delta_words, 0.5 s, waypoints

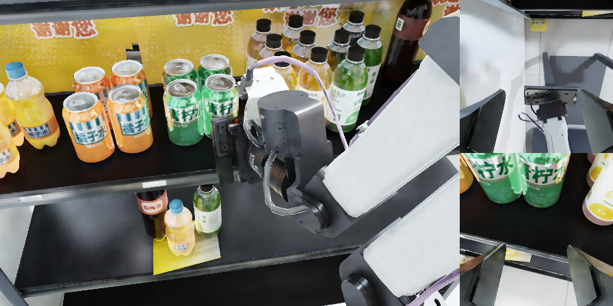R 19 431 462, -36 32 88, 93 2 37, 73. L -359 175 300, -9 89 45, 98 0 18, 87. Camera 486, 0 69 73, 100 0 0

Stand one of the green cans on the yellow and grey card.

R right 38 up 35 away 10 tipaway 5 ccw 16 tipleft 2 close 1 L right 0
